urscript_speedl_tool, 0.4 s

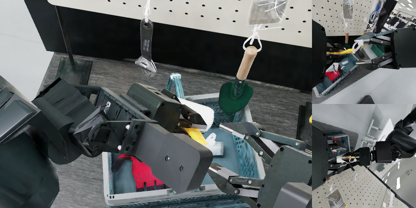R 87 508 240, -71 35 61, 33 -60 73, 48. L 51 547 292, 64 70 31, -38 64 -67, 9. Camera 911, 0 86 52, 100 0 0

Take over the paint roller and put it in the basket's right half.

speedl(in_tool([0.002, 0.000, 0.042, 0.01, -0.02, -0.01]), a=5) # right
rq_move(140) # right
speedl(in_tool([0.000, 0.000, 0.000, 0.00, 0.00, 0.00]), a=5) # left
rq_move(255) # left
